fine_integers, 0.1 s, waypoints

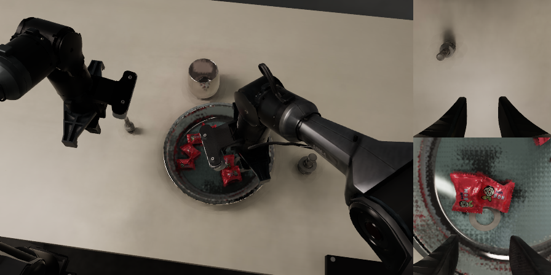R 274 -63 58, 2 -1 -100, 92 39 1, 43. L 274 228 132, -1 0 -100, -100 4 1, 27. Camera -13 -19 741, 42 6 -91, 13 -99 0
27431,-6277,5813,17274,25992,21,4346,27411,22786,13199,21742,-22573,-80,2738

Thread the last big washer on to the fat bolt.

27384,-5697,6065,17478,26011,64,4270,27507,22709,13195,21697,-22745,-116,2680
